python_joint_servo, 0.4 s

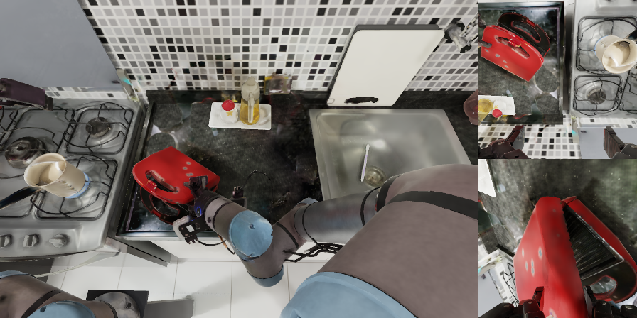R joints 129 -65 138 -214 -82 -57, 327 152 282, 51 59 -63, -80 4 -60, 48. L joints 71 -127 112 -103 -82 -14, 370 386 614, 48 -2 -88, 3 100 0, 88. Camera 74 -4 948, 48 1 -87, 1 -100 -1
right.servo_j([2.254, -1.128, 2.417, -3.736, -1.439, -0.989])
right.gripper.move(0.048)
left.servo_j([1.247, -2.217, 1.963, -1.790, -1.429, -0.249])
left.gripper.move(0.088)

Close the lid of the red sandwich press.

right.servo_j([2.300, -0.992, 2.426, -3.925, -1.472, -1.231])
